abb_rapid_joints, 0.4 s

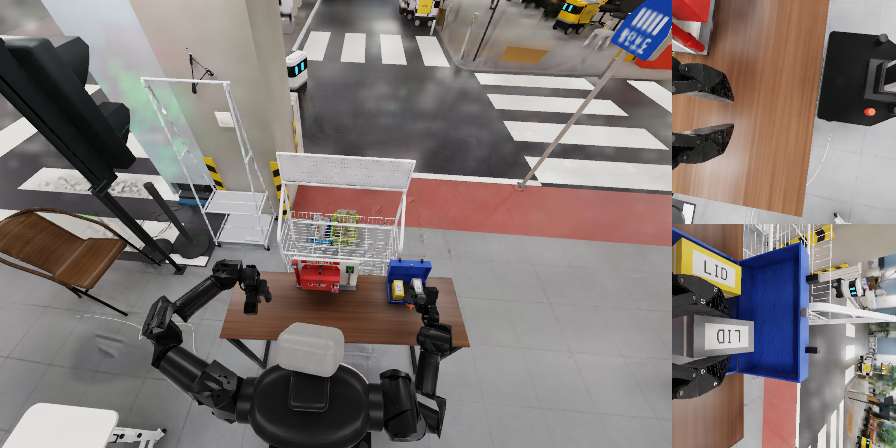R joints 7 -21 -22 -106 -14 44 20, 533 -461 135, 87 0 -49, 0 -100 1, 45. L joints -76 66 -85 -100 -16 -48 -80, 395 287 196, 0 0 -100, -13 99 0, 28. Camera -45 -56 1357, 62 2 -79, 5 -100 1
T_ROB_R: MoveAbsJ [7.1,-21.1,-21.8,-106.1,-14.3,43.9,20.1], vmax, fine, tool0;
T_ROB_R: g_MoveTo 44.6;
T_ROB_L: MoveAbsJ [-76.2,65.7,-84.5,-99.8,-16.0,-48.0,-80.3], vmax, fine, tool0;
T_ROB_L: g_MoveTo 27.6;

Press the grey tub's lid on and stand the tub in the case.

T_ROB_R: MoveAbsJ [7.2,-20.7,-20.9,-102.5,-13.8,40.4,20.7], vmax, fine, tool0;
T_ROB_R: g_MoveTo 0.0;
T_ROB_L: g_MoveTo 27.8;
